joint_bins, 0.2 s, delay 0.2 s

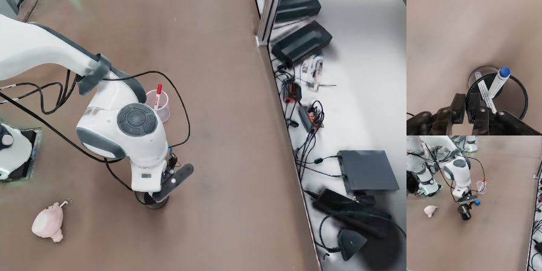R joints 2 18 -19 -124 7 139 29, 536 -158 97, -3 -1 -100, -76 -65 3, 3. Camera 648 -402 863, 3 45 -89, 100 -7 0

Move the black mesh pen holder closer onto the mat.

127 128 129 127 127 129 128 0
